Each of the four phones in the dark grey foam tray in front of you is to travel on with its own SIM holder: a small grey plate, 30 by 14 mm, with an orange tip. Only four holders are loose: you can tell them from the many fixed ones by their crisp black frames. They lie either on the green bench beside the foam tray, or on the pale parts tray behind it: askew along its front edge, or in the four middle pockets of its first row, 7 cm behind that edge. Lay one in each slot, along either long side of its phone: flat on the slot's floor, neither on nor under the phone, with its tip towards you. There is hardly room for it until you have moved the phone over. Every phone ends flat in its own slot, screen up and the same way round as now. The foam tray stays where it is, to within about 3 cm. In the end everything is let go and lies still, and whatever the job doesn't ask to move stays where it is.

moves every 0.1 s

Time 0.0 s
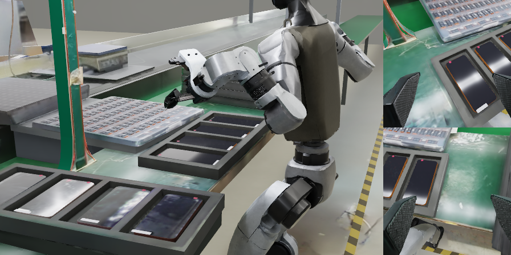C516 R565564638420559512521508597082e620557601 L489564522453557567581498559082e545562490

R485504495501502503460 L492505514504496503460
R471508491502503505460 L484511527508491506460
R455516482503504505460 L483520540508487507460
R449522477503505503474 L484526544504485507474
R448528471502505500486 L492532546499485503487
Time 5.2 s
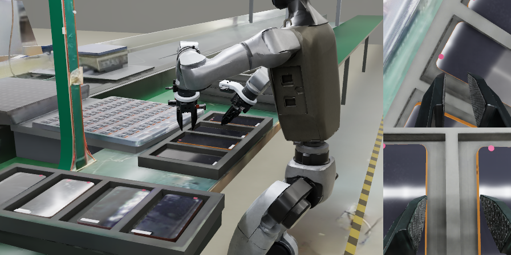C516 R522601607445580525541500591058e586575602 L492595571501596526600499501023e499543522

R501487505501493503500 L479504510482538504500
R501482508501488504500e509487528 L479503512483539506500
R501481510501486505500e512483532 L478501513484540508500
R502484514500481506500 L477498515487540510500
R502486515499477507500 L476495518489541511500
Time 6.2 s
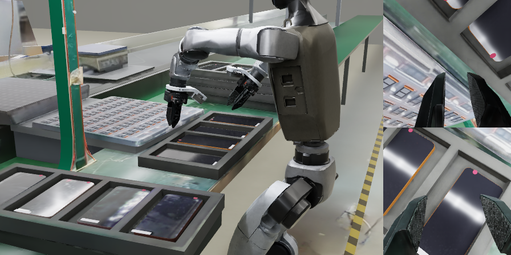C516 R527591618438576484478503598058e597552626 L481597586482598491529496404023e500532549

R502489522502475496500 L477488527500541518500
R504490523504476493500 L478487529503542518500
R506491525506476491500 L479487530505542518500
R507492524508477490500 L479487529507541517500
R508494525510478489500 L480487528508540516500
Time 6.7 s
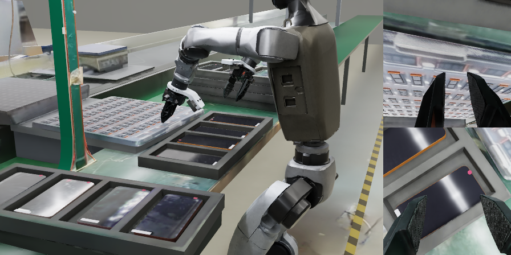C516 R528586625457584466443503582058e591541632 L476597596462591513466499406023e501531550

R508495523511481489500 L484488523508532513500
R507495523511484490500 L486487519507524511500
R506495520510487492500 L488487516507518508500
R504494519510488493500 L488486516507515507500
R501494514507493496500 L490486512505508505500
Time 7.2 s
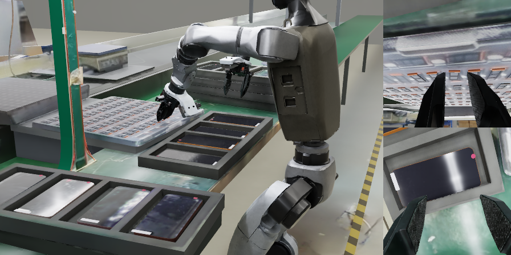C516 R531585630478592469424504565058e585538633 L474597600461587531437500422023e500530549

R499495511504498499500 L491486510504503504500
R499495508 L491485509504500503500e499499498
R497494507502501502500 L491486509505500503500e499499498
R497494507502501502500 L492486509505499502500
R497494507502502502500 L492486508504499503500
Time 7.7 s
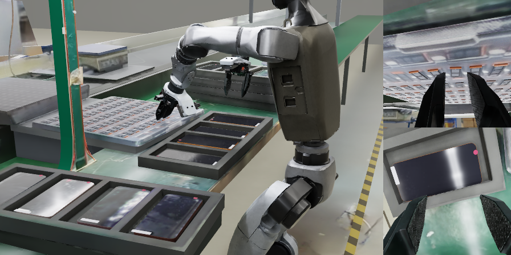C516 R532586631480593469423505563058e584537633 L473596601460585533435499424023e500531548

R496494506502502503500 L494489507504499502500
R496495504502501503500 L496492505503499501500
R497496503 L497495503
R499498501 L498497501
hold
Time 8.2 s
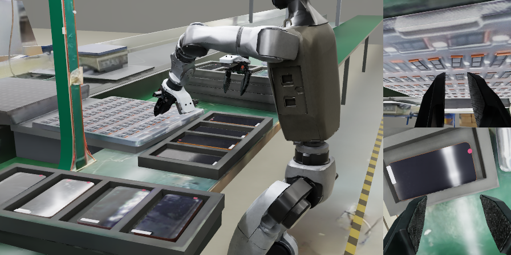C516 R531584633478593471424502564058e585537633 L472594603459584535436501423023e500530548

hold
hold
hold
R498501499501498499463 L498505502500498500500
R495501498502495498463 L495509503500495500500
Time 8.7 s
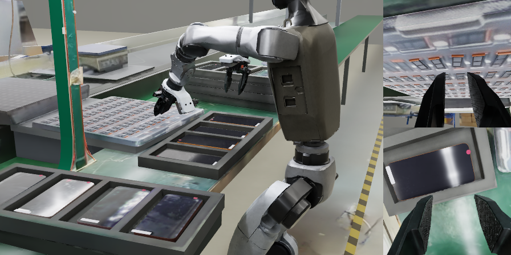C516 R530584633478593472423501563036e584537633 L471594603458584535436500423023e500530549

R493503497503492497477 L494513503500495500500
R494506496504490495495 L496515501500497499500
R492507496505487494500 L498514499
R489507495507485493500 L500513497
R487508494509482493500 L501510496
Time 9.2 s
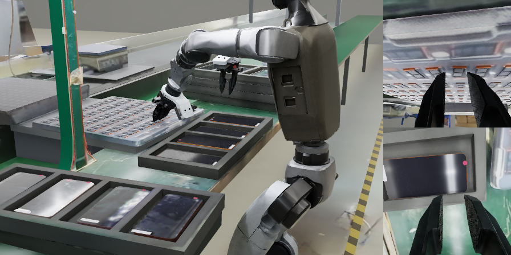C516 R524584630487596475412500548022e575538633 L470598604457584534439501420023e502534551

R486509495511481493500e471493496 L500507497
R484509495512479493500e470492494 L501506497499500500486
R484510494512478493500 L502506497498500500486
R485512494512477494500 L502506497498500499493
R484509496513477495500 L502506497
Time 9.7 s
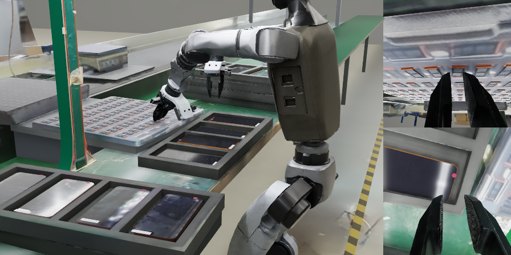C516 R515587626498599489401500516022e562536630 L470599604456583534440501420012e502534551

R482507496514477497500 L501500498
R481507495514477498500 L500493499
R481506497514477499500e477491487 L504488491497499497500
R479506495514477500500e477491485 L506482484496498495500
R480506496514477501500 L517486470493496490500
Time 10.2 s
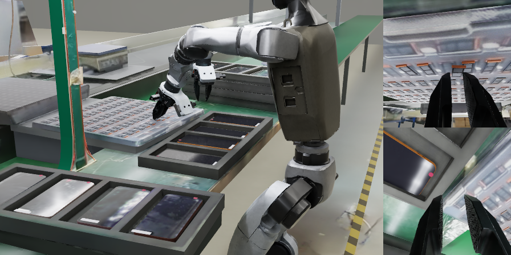C516 R505588623498600508402499481022e552534624 L471595599459587529441499419012e500531548

R481509495513478501500 L529494461491496484500
R479506497514477503500 L534500453490495481500
R478504497514477504500 L536500453490495480500
R478504497514477505500 L537499454490495480500e495497467
R478504497513477505500 L537499453490496480500e497499467
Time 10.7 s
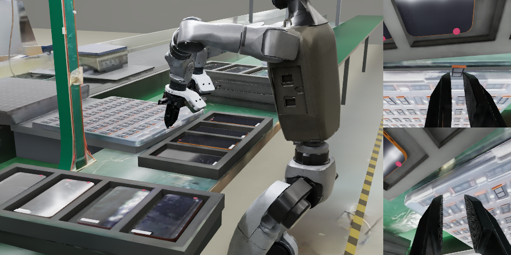C516 R497591620487597521413499451022e546534619 L481596578479597511449499414012e497526535

R478504497513477506500 L536498455491496480500
R477503497513477507500 L536498454491496480500
R477503497512478508500 L534500455492496480500
R477503495511478508500 L532501454491496480500
R480503498510480508500 L527501466493497484500
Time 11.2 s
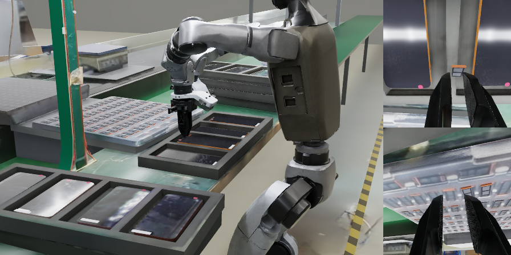C516 R485593616465590526437498422022e542535614 L495596555509600496458500409012e497525521

R482502498509481507500 L521501475495498488500e503505484
R484502499508484506500 L513500487498499493500e502505490
R486501499507487505500 L506498497501500497500
R489501500506490504500 L502497504
R491500502505492504500 L502498503
